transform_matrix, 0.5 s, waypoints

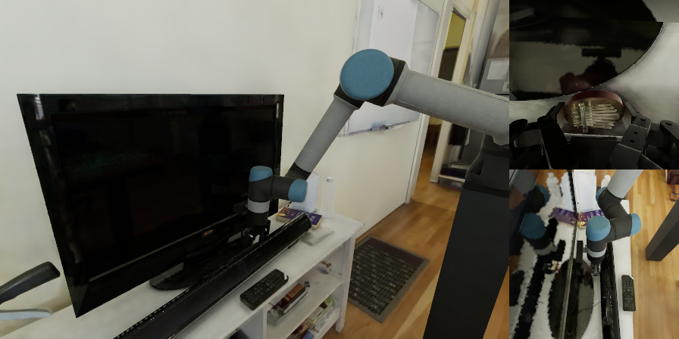R 565 447 327, 3 7 -100, 11 -99 -7, 65. Camera -6 985 868, 70 -66 -29, -69 -73 0
matrix: 0.994 0.107 0.030 0.565 0.105 -0.992 0.071 0.447 0.037 -0.067 -0.997 0.327; gripper: 0.065

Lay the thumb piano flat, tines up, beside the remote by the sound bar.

matrix: 0.995 0.094 0.027 0.557 0.092 -0.994 0.066 0.450 0.033 -0.063 -0.997 0.428; gripper: 0.025
